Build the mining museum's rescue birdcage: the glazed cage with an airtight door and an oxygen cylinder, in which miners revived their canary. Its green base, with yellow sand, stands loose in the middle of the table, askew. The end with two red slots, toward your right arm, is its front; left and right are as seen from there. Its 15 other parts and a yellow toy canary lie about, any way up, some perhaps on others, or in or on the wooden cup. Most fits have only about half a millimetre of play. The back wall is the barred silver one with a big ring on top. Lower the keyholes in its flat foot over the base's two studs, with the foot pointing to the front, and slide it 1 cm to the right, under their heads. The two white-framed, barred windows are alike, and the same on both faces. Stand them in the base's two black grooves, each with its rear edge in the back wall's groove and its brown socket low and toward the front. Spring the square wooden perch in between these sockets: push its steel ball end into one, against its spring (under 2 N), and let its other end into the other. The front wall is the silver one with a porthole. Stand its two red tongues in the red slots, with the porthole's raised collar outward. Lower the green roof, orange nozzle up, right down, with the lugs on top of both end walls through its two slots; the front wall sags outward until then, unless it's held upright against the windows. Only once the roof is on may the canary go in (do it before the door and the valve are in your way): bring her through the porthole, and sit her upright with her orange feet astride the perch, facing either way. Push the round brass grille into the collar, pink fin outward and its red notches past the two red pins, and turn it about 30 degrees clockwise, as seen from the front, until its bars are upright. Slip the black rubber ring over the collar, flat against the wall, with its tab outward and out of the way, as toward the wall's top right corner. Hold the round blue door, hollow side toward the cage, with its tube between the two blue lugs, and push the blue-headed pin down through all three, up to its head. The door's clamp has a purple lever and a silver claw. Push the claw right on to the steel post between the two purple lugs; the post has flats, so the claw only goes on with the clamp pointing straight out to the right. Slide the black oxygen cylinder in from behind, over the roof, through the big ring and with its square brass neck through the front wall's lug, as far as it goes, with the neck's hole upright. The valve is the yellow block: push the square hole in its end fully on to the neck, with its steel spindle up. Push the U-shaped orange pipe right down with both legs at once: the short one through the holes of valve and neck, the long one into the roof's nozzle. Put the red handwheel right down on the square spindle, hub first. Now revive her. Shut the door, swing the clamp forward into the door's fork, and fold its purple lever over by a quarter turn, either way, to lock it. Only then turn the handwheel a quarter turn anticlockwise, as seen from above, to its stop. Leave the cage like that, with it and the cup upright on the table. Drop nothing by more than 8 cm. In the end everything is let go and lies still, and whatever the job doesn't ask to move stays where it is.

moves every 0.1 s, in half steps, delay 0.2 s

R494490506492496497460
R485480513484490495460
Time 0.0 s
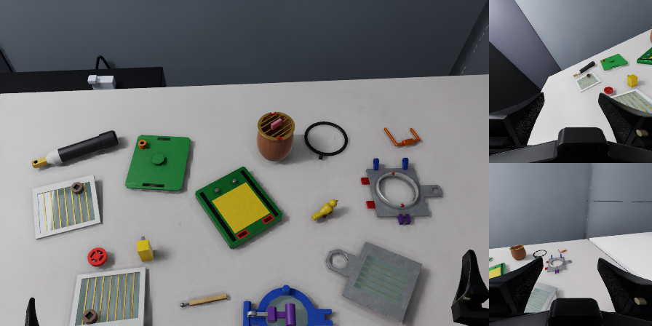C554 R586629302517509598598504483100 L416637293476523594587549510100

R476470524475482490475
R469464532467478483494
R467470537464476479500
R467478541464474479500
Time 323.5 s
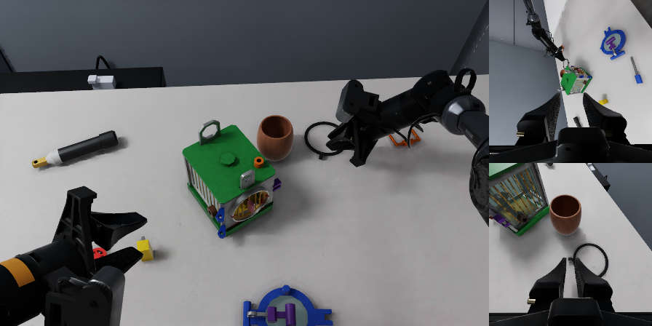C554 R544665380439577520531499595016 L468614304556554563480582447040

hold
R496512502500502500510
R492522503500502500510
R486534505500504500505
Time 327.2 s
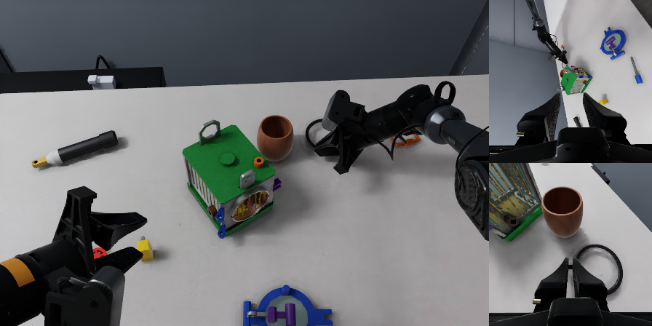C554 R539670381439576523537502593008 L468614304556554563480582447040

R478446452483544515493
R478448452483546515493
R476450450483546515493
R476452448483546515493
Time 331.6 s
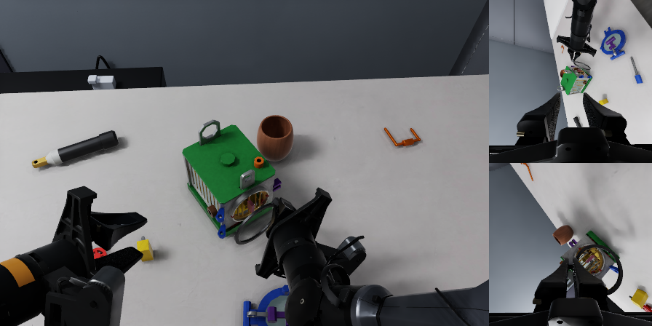C554 R516650336493544589444572460008 L468614304556554563480582447040

R496504522506508506493
R496498522506504502493
R494498522
R490498523
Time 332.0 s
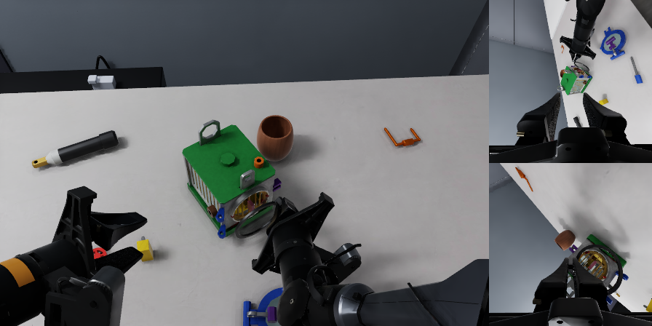C554 R517653338498543590437570466008 L468614304556554563480582447040

R488498523
R488498523
R490498519
R493496513
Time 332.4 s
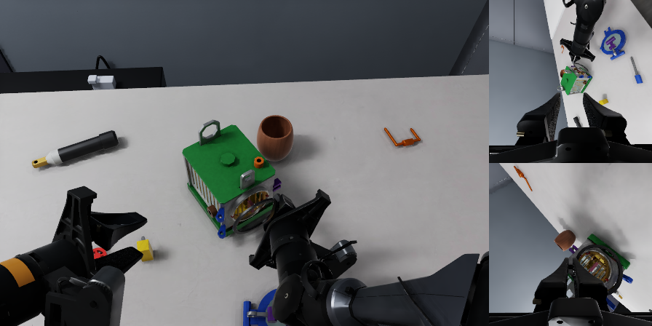C554 R516654340499542591437570467008 L468614304556554563480582447040

R495496510
R495496510
R495496510
R495496510
R498496506
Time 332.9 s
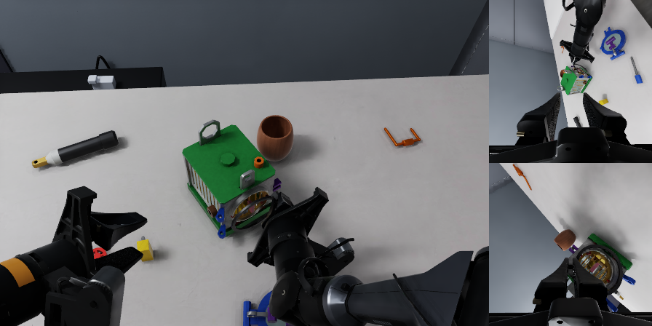C554 R516654342499542591437570467008 L468614304556554563480582447040

R500498504
hold
hold
hold
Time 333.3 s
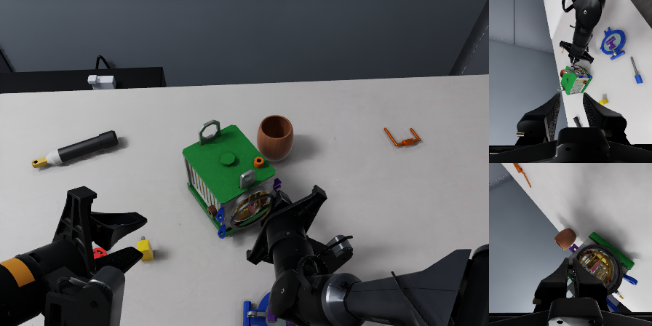C554 R515654342499541591437570467008 L468614304556554563480582447040

hold
R500498502
R498498506
R495498508
R495498510
R495500508
